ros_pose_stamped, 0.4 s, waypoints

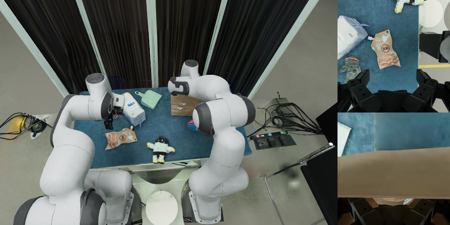R 571 -149 149, 1 5 -100, -4 -100 -5, 85. L 324 250 309, -1 2 -100, -100 1 1, 85. Camera -191 -11 1220, 52 -3 -85, -3 -100 2
right_pose: {position: {x: 0.5709, y: -0.1494, z: 0.1495}, orientation: {x: -0.999, y: 0.021, z: -0.003, w: 0.027}}
right_gripper: {position: 0.0850}
left_pose: {position: {x: 0.3245, y: 0.2497, z: 0.3088}, orientation: {x: -0.704, y: 0.710, z: 0.011, w: 0.001}}
left_gripper: {position: 0.0849}

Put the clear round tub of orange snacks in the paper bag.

right_pose: {position: {x: 0.5720, y: -0.1506, z: 0.1800}, orientation: {x: -0.999, y: 0.021, z: -0.001, w: 0.025}}
